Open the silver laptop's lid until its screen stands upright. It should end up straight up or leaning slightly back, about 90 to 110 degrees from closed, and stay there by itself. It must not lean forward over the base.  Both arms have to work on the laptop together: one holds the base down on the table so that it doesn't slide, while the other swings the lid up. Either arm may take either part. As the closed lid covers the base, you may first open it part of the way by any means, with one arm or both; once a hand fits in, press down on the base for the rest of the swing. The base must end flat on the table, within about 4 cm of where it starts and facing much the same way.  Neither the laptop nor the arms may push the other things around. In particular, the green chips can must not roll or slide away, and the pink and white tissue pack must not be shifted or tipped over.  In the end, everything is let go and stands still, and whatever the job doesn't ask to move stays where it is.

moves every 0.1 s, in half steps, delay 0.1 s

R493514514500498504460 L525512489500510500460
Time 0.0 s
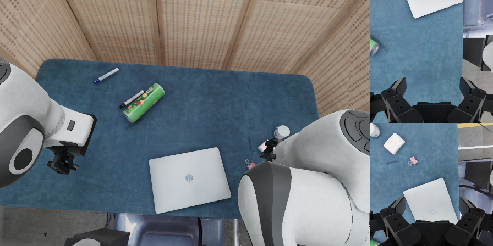C567 R560638274502600502485502401085e540555155 L434643289499600495488495401085e418554175

R485530529500494508460 L549524478500520498460
R482534533498494510460 L557528473500522498460
R476548541499492512460 L570540467500526498460
R474554547499490514460 L576546462502528496460
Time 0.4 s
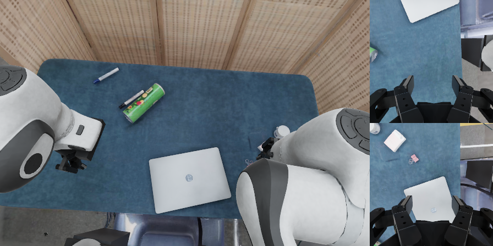C567 R559640276500600502486502401059e541553157 L439644287498600494481494402056e417554175

R473558555499490518460 L582550460502532494460
R480546545499492514460 L564540467502526494460
R480546547499492514464 L564540467502526494468
R478548549499490514473 L566542467504528494478
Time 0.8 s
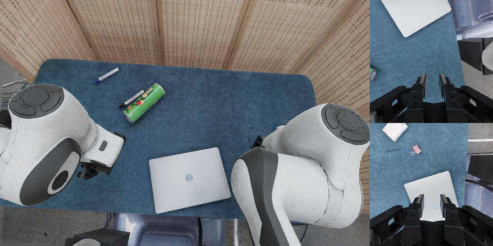C567 R555646281494600502489501401023e544550165 L449650282497600494468494405017e415554176

R475552555499488516482 L576548462502532494488
R480544545499490514491 L563542469502526494500
R482546547499492514500 L564544467502526494500
R480550551499492516500 L569548469500528494500
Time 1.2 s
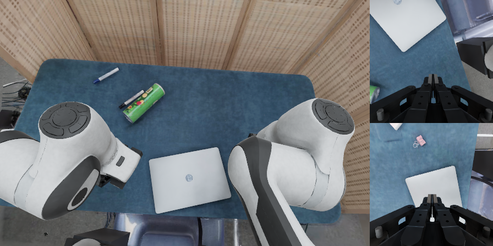C567 R552652286488599501494500400001e546548174 L459654278498600495456495410001e413554176

R477554555499490516500 L578554464500532494500
R482546547499492512499 L563548471500526496499
R482550547499492512499 L565550471498526496499
R480552549501490514499 L569552471498528496499
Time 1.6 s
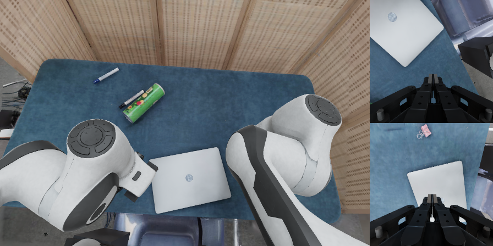C567 R549658291482598499497499400001e547547183 L468659273498600496445496417001e412553179

R479558553501490516499 L578558466498530494499
R484548545501492512499 L563550471498524496499
R484552547499492512499 L565552469498526496499
R482554549499490512499 L567554471498528496499
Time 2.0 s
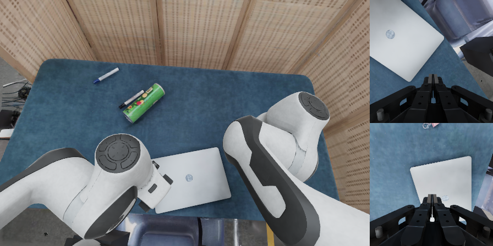C567 R547664296476597498501498400001e548547193 L478664269499600496434496425001e413551185

R481560553501490514499 L576558466498532494499
R486552545501492512499 L563550471496524496499
R486556545501492512499 L565552469496526496499
R486558547501492512499 L569554471496528496499
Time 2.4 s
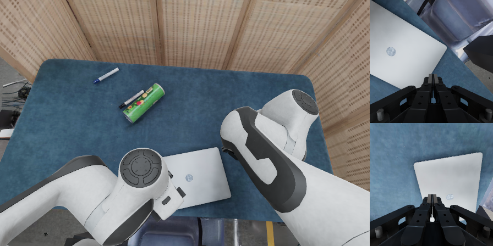C567 R544670300471596497504498400001e549547201 L486670265499600497426497433001e416549190

R482562551501490514499 L581558468496532496499
R486554543500492510499 L569548475496524496499
R488558543500492510499 L571552473496526496499
R486562545500492510499 L575556472496528496499
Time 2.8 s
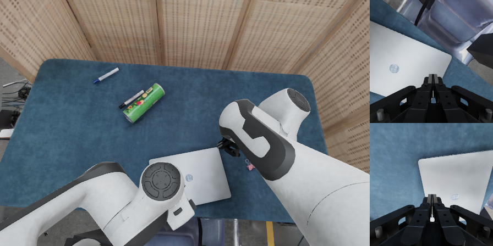C567 R541677305465594495508498400001e549550212 L495677261499600497417498444001e422547198

R482566549501490512499 L583562470496532496499
R486556541500492510499 L567552475496524496499
R486560541500492510499 L569558475494526496499
R484562541501492512499 L569562477496528498499
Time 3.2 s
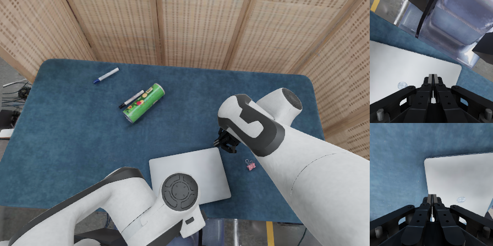C567 R539684309461592493512498401001e549553221 L504683256500600497411498455001e429547205

R482564541501492512499 L569564477496530498499
R486552533500492510499 L555554481498524498499
R487548531500492510499 L549552484498522498499
R489542527500494510499 L543546488498520498499
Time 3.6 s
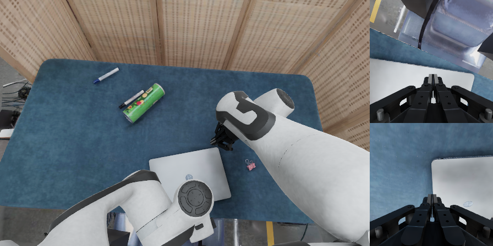C567 R537691313457590492515498401001e549557229 L512689253500600495406499465001e437548213

R491538524500494510499 L540542490500520498499
R491534520500496510499 L538540490500518498499
R493530518500496508499 L534536490500516498499
R493522514500496508499 L526528493498510498499
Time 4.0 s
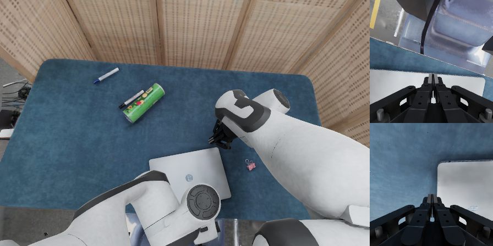C567 R537695316455589491517499402001e549560234 L516694251500600495404499473001e442549218

R493520512500496508499 L522526493498510498499
R492518510500496508499 L520524495500510498499
R492520510500496508499 L520524495500510498499
R492520510500496508499 L522526493500510498499
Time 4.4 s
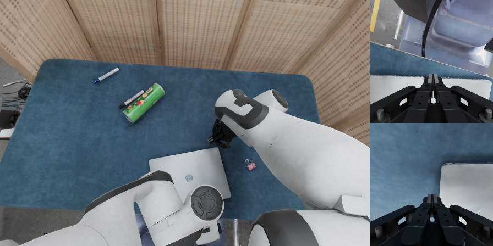C567 R536698317454588491519499402001e549561237 L518696251500600495403499476001e445550221

R492520510498498508499 L522526493500510500499
R494516508498498506499 L518522493500508500499
R494512506498498506499 L514518495
R494508504500498506499 L512514497
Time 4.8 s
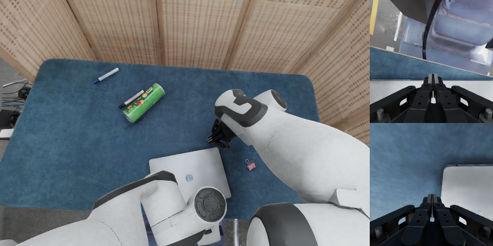C567 R536699318453588490519499402001e549563238 L520698250500600495402499479001e447551223

R494506504500498506499 L510512500
R494506502500498506499 L508510500
R494506502500498506499 L508510500
R496506502500498506499 L508510500
R496506502500498506499 L508510500
R496506502 L508510500
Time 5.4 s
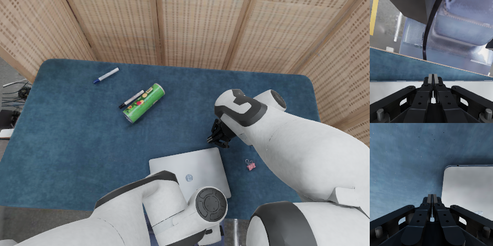C567 R536700318453588490519500402001e549563239 L520698250500600495402499480001e447551223

R494506502 L506512498
R494506502 L506510498
R496506502 L504508498
R498504502 L504506500
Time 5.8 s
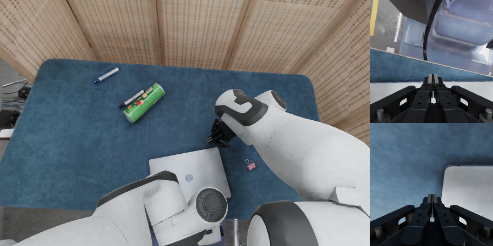C567 R535700318452587490520500402001e550563239 L520699250500600495402499481001e448552224

L504504500
L504504500
hold
hold
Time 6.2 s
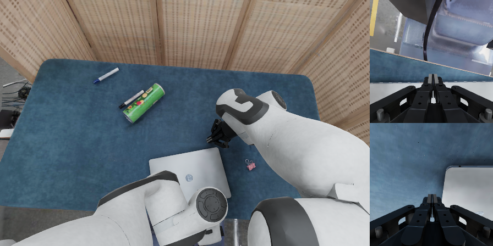C567 R535700318451587490520500402001e550564240 L521699249500600495402499481001e448552224

hold
hold
hold
hold
hold
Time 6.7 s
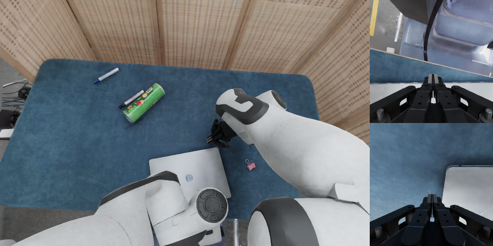C567 R535700318451587490520500402001e550564240 L521700249500600495402499481001e448552225

hold
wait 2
R502516500 L500526498
R506532500 L500552492
R506542496 L500562490
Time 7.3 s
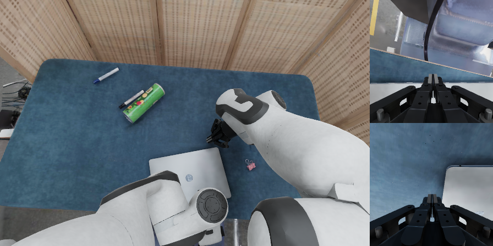C567 R535701318451586490520500402001e550564240 L521701250500600496402500480001e450553226

R508548496 L498562490
R508546496 L500546494
R508540498 L502532500
R508530496 L504518506
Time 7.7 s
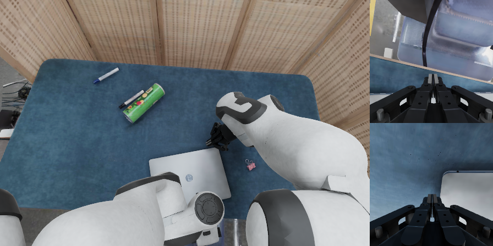C567 R535705316450586488520499402001e551566242 L520708248500600495402499481001e454556230

R508524494 L504510508
R510518492 L502506510
R509514488 L501504512
R509510484 L499502514
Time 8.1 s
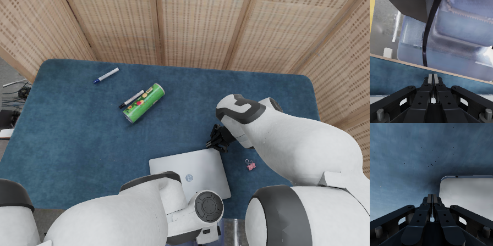C567 R536708315449585488521499402001e551567243 L521711249500600495402499480001e456557232

R509508482 L499500516
R509506484 L497500518
R509502484504500496499 L497498520
R507500486504500496499 L495498520
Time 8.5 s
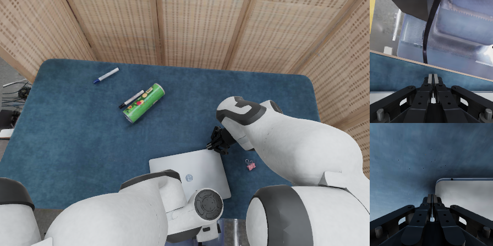C567 R536709313449585488521498402001e551567243 L521711251500600495402499479001e457557233

R507498488504502496499 L495496522
R507498486504502496499 L493494522
R507498484504502496499 L493494524
R507498482504500494499 L491492528498506500499
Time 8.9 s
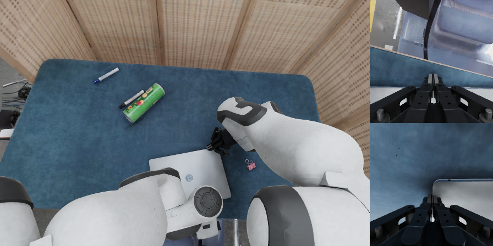C567 R536709312449585488520498402001e551567243 L521711252501600495402500479001e456557233

R509498476504500494499 L490490537
R509498472504500494499 L488482541
R511498469504500496499 L488474547
R511498469 L488462547
